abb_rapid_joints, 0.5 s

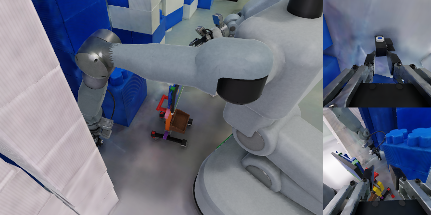R joints 41 29 -115 101 87 21 -37, 431 -93 420, 22 92 -32, 92 -30 -23, 32. L joints -23 -58 140 -61 -6 -12 2, 520 428 86, 25 1 -97, -60 78 -15, 22. Camera -143 566 1000, 50 -44 -75, -66 -75 0
T_ROB_R: MoveAbsJ [41.4,28.6,-115.4,101.2,87.1,21.4,-37.1], vmax, fine, tool0;
T_ROB_R: g_MoveTo 32.4;
T_ROB_L: MoveAbsJ [-22.6,-58.3,139.6,-60.9,-5.9,-11.7,2.3], vmax, fine, tool0;
T_ROB_L: g_MoveTo 22.3;

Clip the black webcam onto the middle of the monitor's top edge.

T_ROB_R: MoveAbsJ [37.5,28.9,-110.1,95.5,94.8,25.7,-52.8], vmax, fine, tool0;
T_ROB_R: g_MoveTo 47.5;
T_ROB_L: MoveAbsJ [-23.6,-56.0,137.8,-61.4,5.0,-16.2,-7.7], vmax, fine, tool0;
T_ROB_L: g_MoveTo 0.0;
